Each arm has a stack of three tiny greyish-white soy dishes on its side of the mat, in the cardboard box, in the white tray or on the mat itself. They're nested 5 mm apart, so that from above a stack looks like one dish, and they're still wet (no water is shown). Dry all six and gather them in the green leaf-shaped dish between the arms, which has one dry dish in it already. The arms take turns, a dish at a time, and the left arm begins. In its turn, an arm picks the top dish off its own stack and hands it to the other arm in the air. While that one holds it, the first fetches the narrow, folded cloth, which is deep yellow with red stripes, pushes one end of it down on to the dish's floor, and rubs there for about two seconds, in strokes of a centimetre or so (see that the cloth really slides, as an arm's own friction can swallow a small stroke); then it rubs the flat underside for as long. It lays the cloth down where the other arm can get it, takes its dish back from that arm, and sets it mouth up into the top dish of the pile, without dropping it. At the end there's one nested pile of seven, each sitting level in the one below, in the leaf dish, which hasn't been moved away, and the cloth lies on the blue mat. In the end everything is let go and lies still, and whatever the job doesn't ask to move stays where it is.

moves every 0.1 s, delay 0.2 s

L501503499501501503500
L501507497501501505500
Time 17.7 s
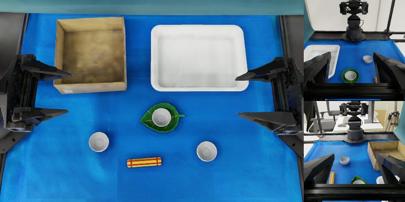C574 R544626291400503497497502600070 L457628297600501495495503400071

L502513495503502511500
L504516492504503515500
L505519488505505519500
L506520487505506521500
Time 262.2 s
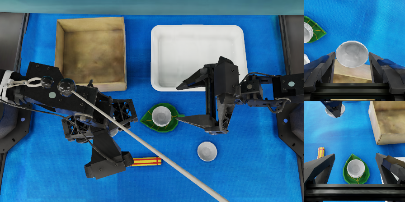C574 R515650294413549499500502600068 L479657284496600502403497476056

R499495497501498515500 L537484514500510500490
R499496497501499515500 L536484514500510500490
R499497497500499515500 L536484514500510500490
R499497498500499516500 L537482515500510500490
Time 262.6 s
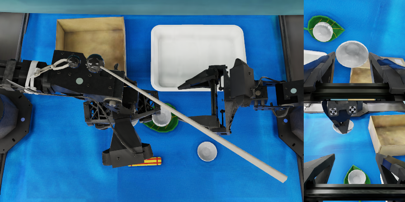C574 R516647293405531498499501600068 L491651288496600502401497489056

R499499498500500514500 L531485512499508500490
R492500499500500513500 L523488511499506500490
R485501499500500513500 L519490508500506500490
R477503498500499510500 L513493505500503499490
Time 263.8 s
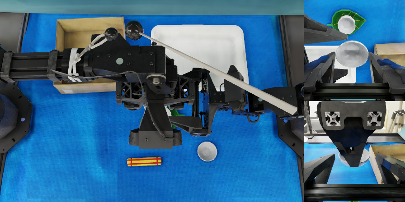C574 R505644294400501498498500600068 L506644294497600503400497504056

R489500497
R488500497
R488500497
R491500498
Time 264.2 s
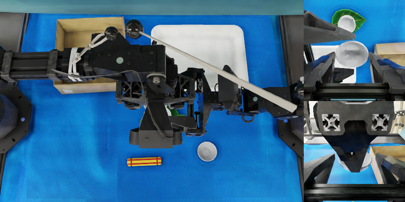C574 R502644294400501498498500600068 L507644294497600503400497504056

R493499498
R495499498
R495499498
R495499498
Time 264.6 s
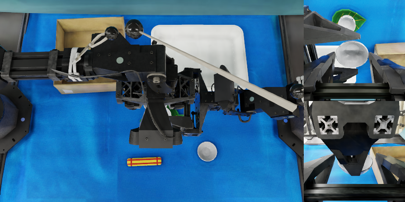C574 R500645294400501498498500600068 L507644294497600503400497504056

R495499497
R497499498
R498500497
hold
hold
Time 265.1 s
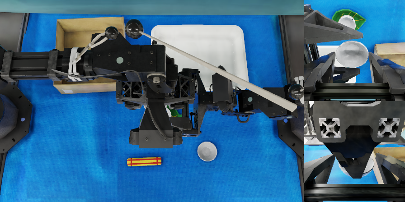C574 R499644293400501498498500600068 L507644294497600503400497504056

hold
hold
R500499501499500500460
R500500501499500500460
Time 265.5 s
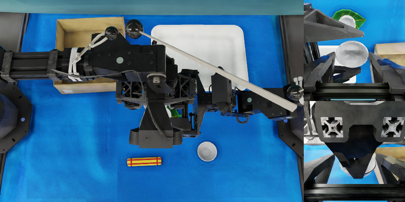C574 R499645293400501497497500600068 L507644294497600503400497504056

R500499501500500500460
R501500499500500500460
R500499499500500500460
R500499500500500500460
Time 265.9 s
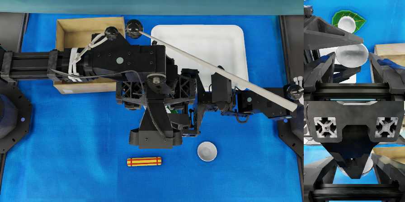C574 R499645293400501498498500600053 L507644293497600502400497504056

L500500501500500500514
L500500501500500500513
L500500500500500500511
hold
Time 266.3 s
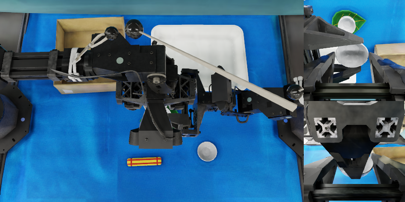C574 R499645293400501498498500600053 L507644294497600503400497504062

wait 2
R501498501 L500497500
R502499501 L499492499
R511499503 L499486498500498500500
R520500505499501500490 L499483498500495500500
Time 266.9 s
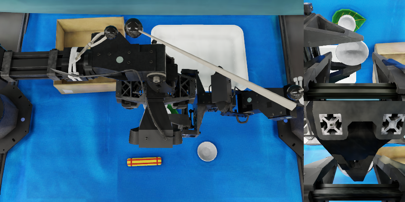C574 R499645293400501498498500600053 L506643294497600503400497504067

R533503507499502500490 L497488494500490500500
R541505511499503499490 L496495491500486500500
R537506511499504499490 L496499489500488500500
R538507511500504498490 L494503482500488500500
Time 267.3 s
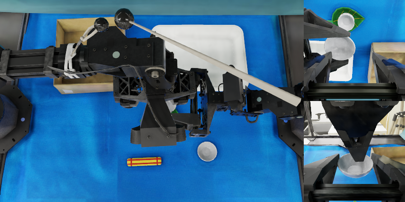C574 R506643293400500498498501600053 L506639294496600503400497496067

R541508511500504498490 L492506477500486500500
R540508512500504498490 L492505476500487499500
R541510511500504497490 L491506474500486499500
R542511511501504497490 L490508473500483499500
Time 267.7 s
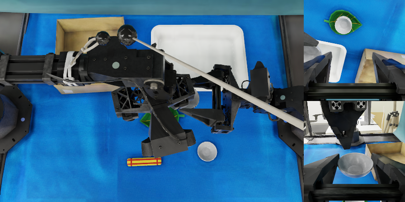C574 R518642296400499501501501600053 L505641290495600502403496478067

R533511508501504497490 L491506478500487499500
R525513508500503497490 L491507475500486499479
R521514506500503496490 L490508472500482499479
R514512505500502496490 L489511469500479499488
